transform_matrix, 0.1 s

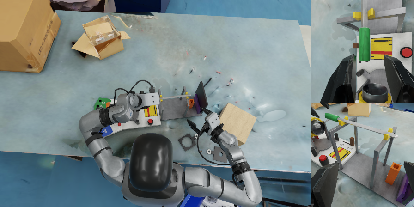R 268 -161 171, 68 68 -26, 71 -70 0, 79. L 314 52 179, 41 -40 -82, -91 -19 -36, 33. Camera -30 9 983, 38 1 -92, 8 -100 2
right matrix: 0.183 0.709 0.681 0.268 0.188 -0.705 0.684 -0.161 0.965 0.002 -0.262 0.171; gripper: 0.079
left matrix: 0.013 -0.913 0.407 0.314 -0.896 -0.191 -0.401 0.052 0.444 -0.360 -0.820 0.179; gripper: 0.033

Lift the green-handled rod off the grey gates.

right matrix: 0.184 0.709 0.681 0.268 0.186 -0.705 0.684 -0.160 0.965 0.001 -0.261 0.171
left matrix: -0.016 -0.907 0.422 0.319 -0.888 -0.180 -0.422 0.045 0.459 -0.382 -0.802 0.185; gripper: 0.035
